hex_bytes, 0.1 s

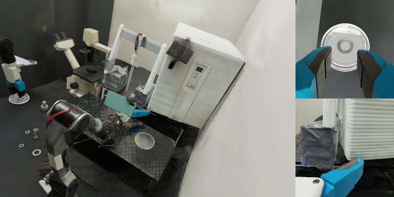R 97 569 786, 44 6 89, 90 -1 -44, 157. L -602 736 846, 2 99 13, 96 2 -29, 41. Camera 782, 15 54 83, 96 -27 0

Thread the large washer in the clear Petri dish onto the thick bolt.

8008008008008008000007FE80183D7F37D6802BF2
